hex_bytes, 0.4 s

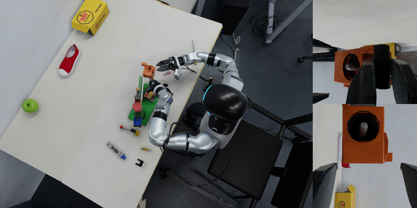R 12 1021 448, -96 2 -27, -2 -100 1, 58. L -24 1027 369, -40 61 68, -84 4 -54, 14. Camera 1159, 0 97 24, 100 0 0

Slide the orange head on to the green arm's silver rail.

7F680089980080080042F800800800800800800FFF
